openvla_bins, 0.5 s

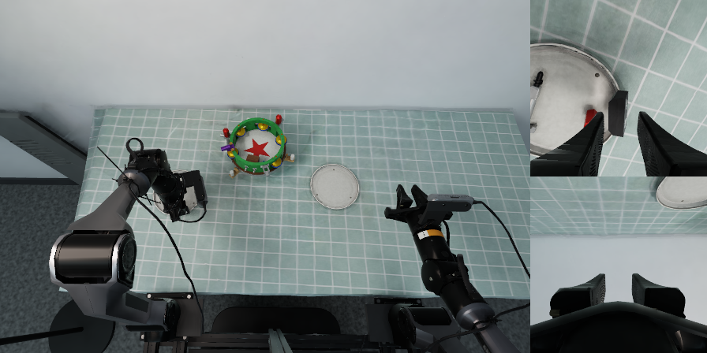R 351 35 723, 2 -70 72, -100 -2 0, 29. L -238 82 822, 4 50 86, 29 82 -49, 30. Camera 851, 0 -39 -92

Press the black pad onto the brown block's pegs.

128 128 128 128 128 128 77 128 128 128 128 128 128 80
